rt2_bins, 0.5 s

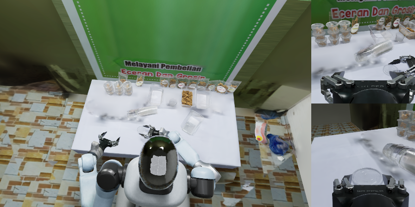R 411 143 50, 27 87 -42, 95 -31 -4, 71. L 299 318 229, 78 -25 -57, -28 -96 4, 104. Camera -90 11 1477, 47 2 -88, 8 -100 2

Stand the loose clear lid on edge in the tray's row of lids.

0 132 80 143 114 146 145 98 128 128 128 128 128 128 0
